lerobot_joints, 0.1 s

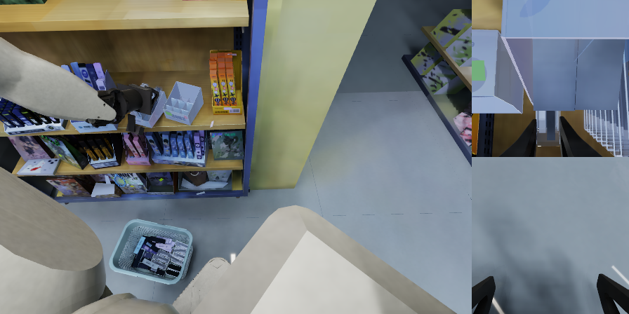R joints -15 -7 3 7 0 29 0, 473 -328 52, 77 -6 -63, 3 -99 13, 89. L joints 15 118 -71 -122 -71 30 17, 357 635 654, 79 30 -53, -36 93 -1, 20. Torso joints -613. Base. Head 40 58. Camera 106 86 1156, 41 35 -84, 65 -76 0
{"right_j1.pos": -15.1, "right_j2.pos": -7.0, "right_j3.pos": 3.2, "right_j4.pos": 7.1, "right_j5.pos": 0.1, "right_j6.pos": 28.6, "right_j7.pos": 0.4, "right_grip.pos": 99, "left_j1.pos": 14.8, "left_j2.pos": 118.3, "left_j3.pos": -71.3, "left_j4.pos": -121.8, "left_j5.pos": -71.0, "left_j6.pos": 30.2, "left_j7.pos": 17.0, "left_grip.pos": 22, "t1.pos": -613.3, "forward.pos": 0.0, "left.pos": 0.0, "turn_left.pos": 0.0, "pan.pos": 40.3, "tilt.pos": 58.2}

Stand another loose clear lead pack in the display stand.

{"right_j1.pos": -15.1, "right_j2.pos": -7.0, "right_j3.pos": 3.2, "right_j4.pos": 7.1, "right_j5.pos": 0.1, "right_j6.pos": 28.6, "right_j7.pos": 0.4, "right_grip.pos": 99, "left_j1.pos": 14.7, "left_j2.pos": 117.9, "left_j3.pos": -71.5, "left_j4.pos": -121.6, "left_j5.pos": -71.3, "left_j6.pos": 30.6, "left_j7.pos": 17.1, "left_grip.pos": 9, "t1.pos": -613.3, "forward.pos": 0.0, "left.pos": 0.0, "turn_left.pos": 0.0, "pan.pos": 40.3, "tilt.pos": 58.2}
